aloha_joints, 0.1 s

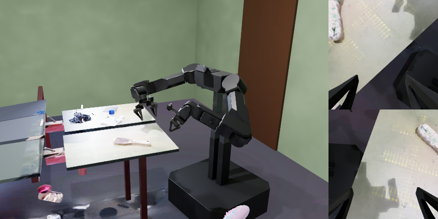R joints -70 30 63 -80 -83 48 74, 583 -57 95, -3 56 -83, 100 6 1, 99. L joints 46 -42 -42 114 67 -4 -81, 531 134 77, 31 -47 -83, -83 -55 0, 74. Torso joints 140. Base. Camera 1503 1475 794, -53 -78 -34, -83 56 0
[0.806, -0.739, -0.728, 1.985, 1.174, -0.063, -1.406, 0.74, -1.215, 0.523, 1.102, -1.393, -1.448, 0.846, 1.297, 0.99, 0.140, 0.000, 0.000, 0.000]

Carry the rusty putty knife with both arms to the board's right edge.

[0.806, -0.739, -0.728, 1.985, 1.174, -0.063, -1.406, 0.75, -1.215, 0.523, 1.102, -1.393, -1.448, 0.846, 1.297, 0.99, 0.140, 0.008, -0.006, 0.008]
